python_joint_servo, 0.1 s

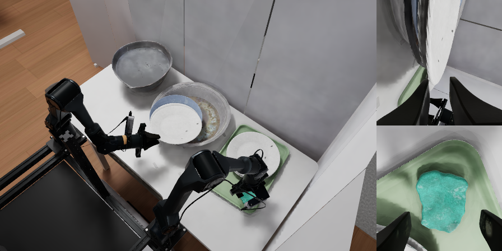R joints -24 111 -65 -1 47 89, 316 -441 53, 0 -1 -100, -93 37 -1, 75. L joints -79 113 -36 -58 -60 -90, 222 -35 128, 82 -46 -35, 43 8 90, 21. Camera -173 -561 1198, 42 37 -83, 66 -75 0
right.servo_j([-0.423, 1.937, -1.130, -0.015, 0.816, 1.558])
right.gripper.move(0.075)
left.servo_j([-1.386, 1.974, -0.624, -1.010, -1.049, -1.563])
left.gripper.move(0.021)

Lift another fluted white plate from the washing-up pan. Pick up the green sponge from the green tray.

right.servo_j([-0.426, 1.991, -1.126, -0.008, 0.764, 1.585])
right.gripper.move(0.076)
left.servo_j([-1.387, 2.026, -0.630, -0.992, -1.078, -1.599])
left.gripper.move(0.020)
